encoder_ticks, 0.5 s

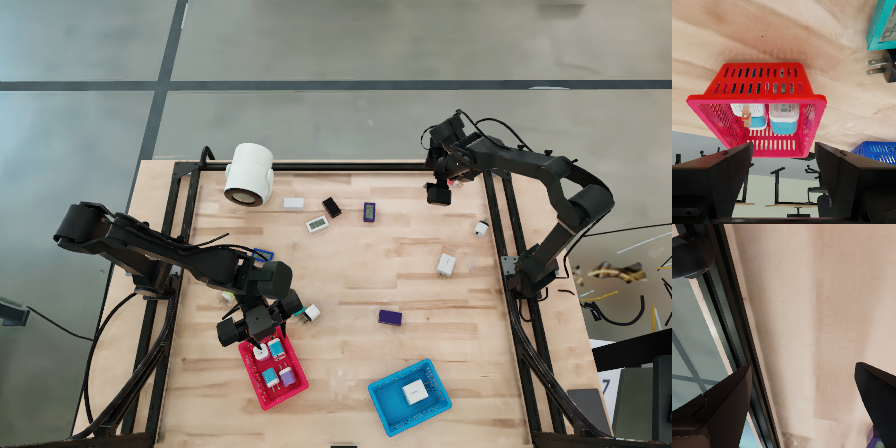R joints -57 97 58 -27 -6 127, 307 -234 67, 28 32 -91, -96 9 -27, 54. L joints -10 84 46 -26 30 46, -142 166 89, -56 -28 -78, 45 -89 0, 53. Camera -292 21 1027, 43 0 -91, 0 -100 0
1405,3155,2713,1739,1977,3494,54,1933,3008,2571,1750,2393,2570,53

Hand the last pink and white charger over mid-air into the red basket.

1220,3151,2712,1636,1939,3706,54,1933,3008,2571,1750,2393,2570,54
